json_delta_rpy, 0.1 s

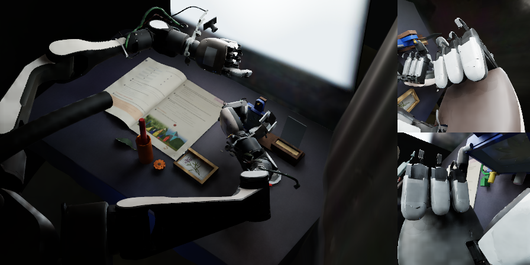R 609 -95 102, 85 -3 -53, -11 -99 -12, 82, tips 18 123 76, 20 16 85, 9 71 10, 26 66 -2, 39 65 -17. L 622 -4 238, 31 -35 -88, -8 -94 34, 88, tips 33 -122 79, 29 -5 84, 25 -66 19, 40 -65 2, 52 -63 -12. Camera -208 -462 1119, 51 36 -79, 58 -82 0

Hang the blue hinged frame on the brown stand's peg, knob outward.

{"right": {"position": {"x": 0.2, "y": 0.2, "z": 0.5}, "grip": 1.00, "thumb": {"thumb_x": -0.2, "thumb_y": 1.0, "thumb_z": -0.1}}, "left": {"grip": 0.99}}
